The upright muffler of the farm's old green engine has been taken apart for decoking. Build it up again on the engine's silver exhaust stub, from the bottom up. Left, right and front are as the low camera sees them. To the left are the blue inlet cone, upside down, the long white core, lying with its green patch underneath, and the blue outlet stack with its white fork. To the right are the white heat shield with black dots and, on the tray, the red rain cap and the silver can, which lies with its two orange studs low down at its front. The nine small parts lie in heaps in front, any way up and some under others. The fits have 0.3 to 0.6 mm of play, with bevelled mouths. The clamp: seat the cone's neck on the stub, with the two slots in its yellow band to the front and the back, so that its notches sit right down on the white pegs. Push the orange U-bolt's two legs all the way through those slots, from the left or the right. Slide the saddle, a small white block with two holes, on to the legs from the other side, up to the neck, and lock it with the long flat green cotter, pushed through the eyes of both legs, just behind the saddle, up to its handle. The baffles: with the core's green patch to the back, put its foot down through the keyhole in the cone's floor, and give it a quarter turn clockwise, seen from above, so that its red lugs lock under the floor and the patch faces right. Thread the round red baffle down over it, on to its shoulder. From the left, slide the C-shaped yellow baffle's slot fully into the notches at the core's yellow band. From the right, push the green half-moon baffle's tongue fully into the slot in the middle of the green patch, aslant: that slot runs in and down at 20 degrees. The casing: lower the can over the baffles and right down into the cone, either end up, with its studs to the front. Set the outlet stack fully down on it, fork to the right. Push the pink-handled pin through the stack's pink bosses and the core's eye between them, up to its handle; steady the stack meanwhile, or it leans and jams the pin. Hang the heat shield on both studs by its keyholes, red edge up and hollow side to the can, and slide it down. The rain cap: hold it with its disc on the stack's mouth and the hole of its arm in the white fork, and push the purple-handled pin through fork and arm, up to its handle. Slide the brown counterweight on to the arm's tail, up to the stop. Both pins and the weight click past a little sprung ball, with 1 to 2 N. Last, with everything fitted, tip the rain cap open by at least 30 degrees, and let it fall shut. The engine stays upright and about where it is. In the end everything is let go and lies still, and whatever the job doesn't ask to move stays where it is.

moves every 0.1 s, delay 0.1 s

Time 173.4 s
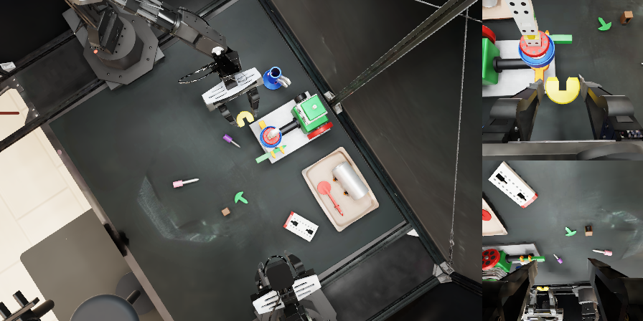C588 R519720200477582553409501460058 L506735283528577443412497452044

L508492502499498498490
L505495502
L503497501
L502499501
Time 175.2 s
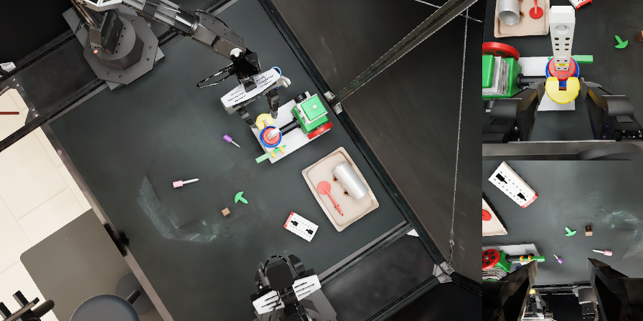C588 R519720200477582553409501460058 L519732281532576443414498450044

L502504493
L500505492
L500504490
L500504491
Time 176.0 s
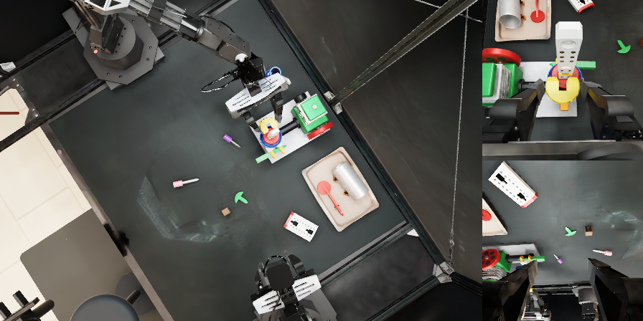C588 R519720200477582553409501460058 L521732278532576443414498449044

L498504496
L497504496
L497504496
L498503497
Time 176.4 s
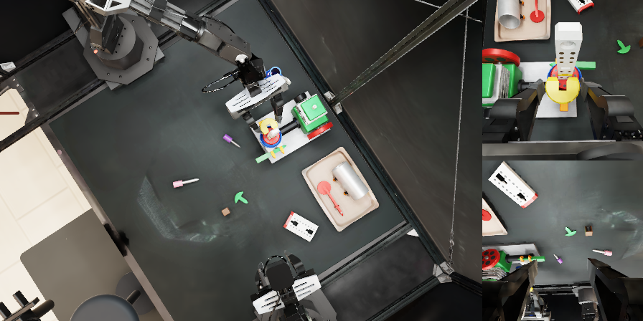C588 R519720200477582553409501460058 L521732278531576443413498450044

L499502499
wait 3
L500500499
L501500498
L501500496
L502499495
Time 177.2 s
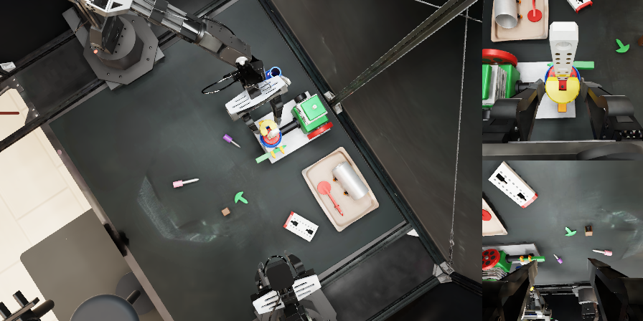C588 R519720199477582553409501460058 L521733277530576443413498451044

L503499495
L504499495
L503499496
L502499497
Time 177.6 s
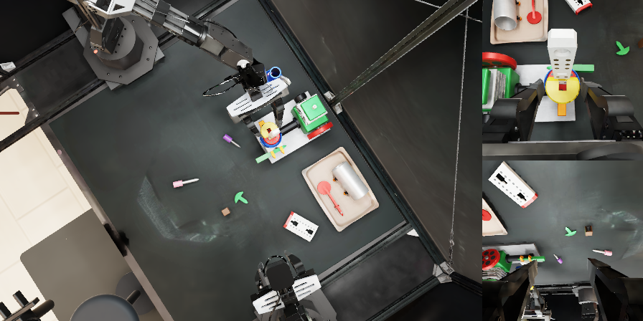C588 R519720199477582553409501460058 L521733275530576443413498451044

L502499498
L501499498
hold
hold
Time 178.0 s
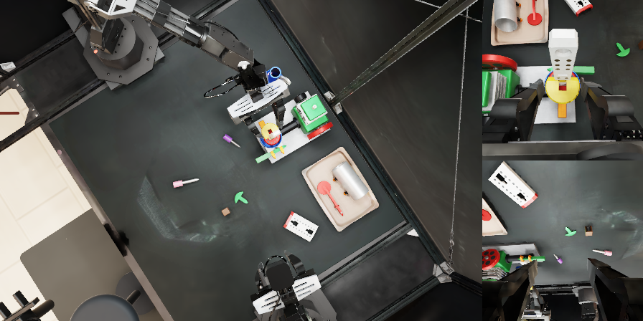C588 R519720199477582553409501460058 L522733275530576443413498450044

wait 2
L501500497
L503500494500501499490
L502500495
L503499495
L503500495
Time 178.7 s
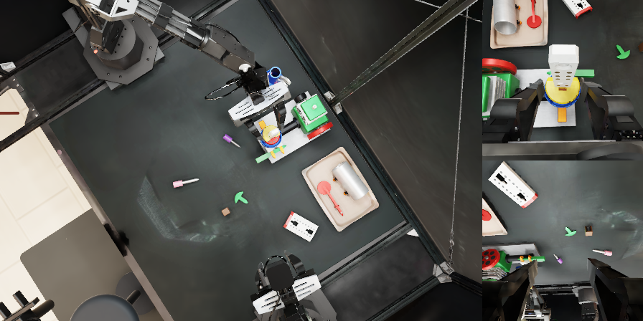C588 R519720199477582553409501460058 L523733273531576443413498451044

L503500495
L503500496
L502500497
L501500497
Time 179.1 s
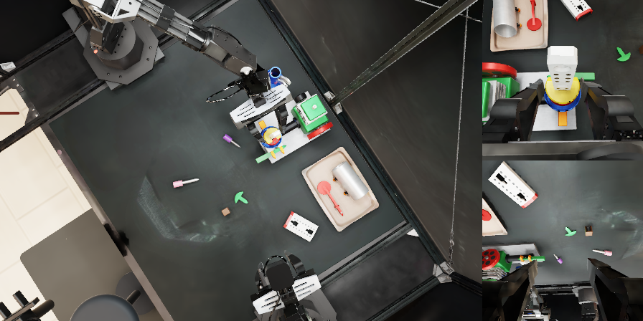C588 R519720199477582553409501460058 L523733272530576443413498451044

L501500498
L501500498
L502500498
L502500498
L501500498
L502500498
L502500498
L502500498
L501501498
L501500498
L501501498
L501501498
L501501500
L500501502
L500500503
L499500504
L499500504
L499500503
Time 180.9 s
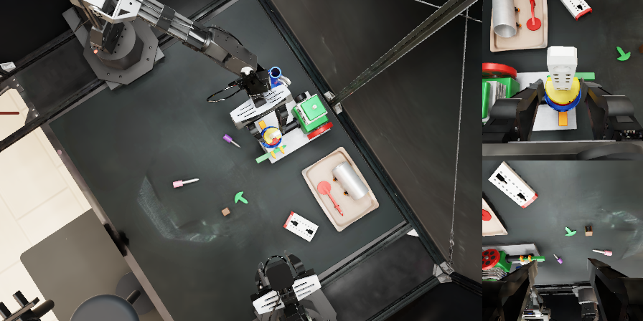C588 R519720199477582553409501460058 L523733272530576443412499452044

L499500503
L499500503
L499500503499499500514
L499500502500499500514
L499500503500499500512
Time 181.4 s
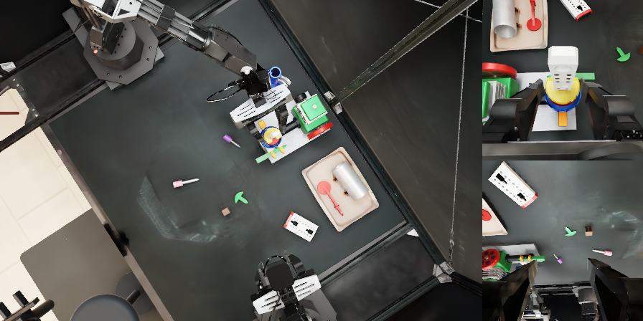C588 R519720199477582553408501460058 L523733272531576443413498451055

L499499502
L500499502
hold
hold
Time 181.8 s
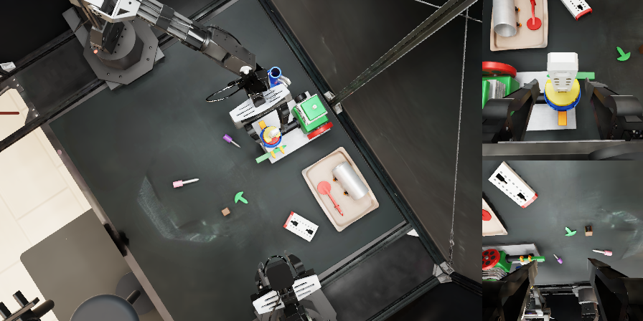C588 R519720199477582553408501460058 L523733272531576443413498451056

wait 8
L496492505
L492485511
L479481511502505500500
L468483509504509499500
L447493500506517497492
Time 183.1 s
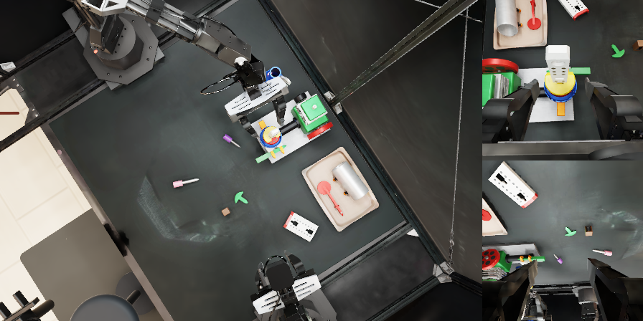C588 R519720199477582553408501460058 L517727276529577443411499454056

L432502492509524496492
L421510488511532495495
L417515488512537493500
L420519495513540492500
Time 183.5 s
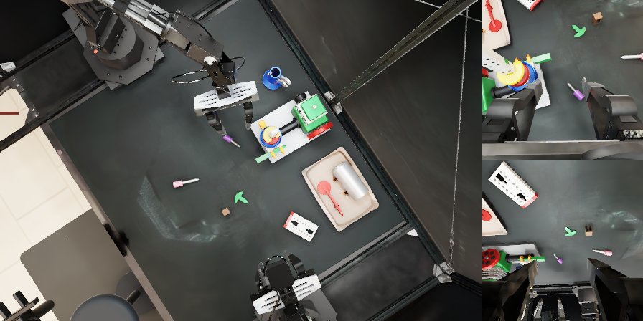C588 R519720199477582553408501460058 L492727274516581444401510487049

L422521499514543491500
L431521502514545490500
L439521503514546489500
L453519502513546488500
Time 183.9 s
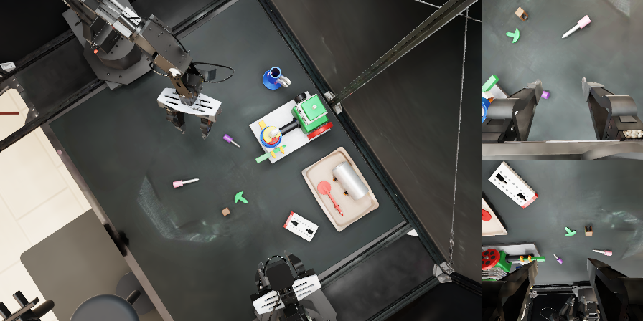C588 R519720199477582553408501460058 L467733274501589453411522541049

L463517500513547488500
L479514494513547488500
L491512488512547488500
L509508475511547486500
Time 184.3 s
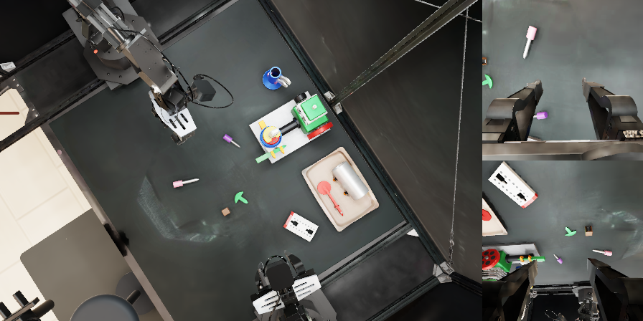C588 R519720199477582553408501460058 L456737273493595469452524585049

L521508466511547486500
L533511453510546486500
L541515445510544486500
L547521440509539487500
